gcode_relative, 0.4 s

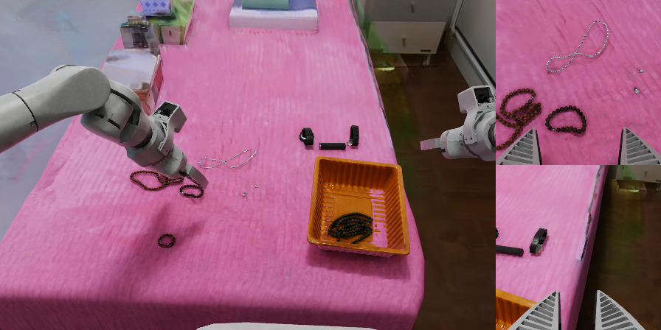R 712 -358 153, 70 12 -71, 18 -98 1, 35. L 640 208 99, 42 -20 -88, -42 -91 0, 86. Camera -57 21 805, 72 5 -69, 5 -100 -2

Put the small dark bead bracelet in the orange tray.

T1 G91 G1 X0.0 Y0.0 Z0.0 A0.0 B0.0 C0.0 S37.8
T2 G91 G1 X5.3 Y11.5 Z-6.2 A0.0 B0.0 C0.7 S87.4
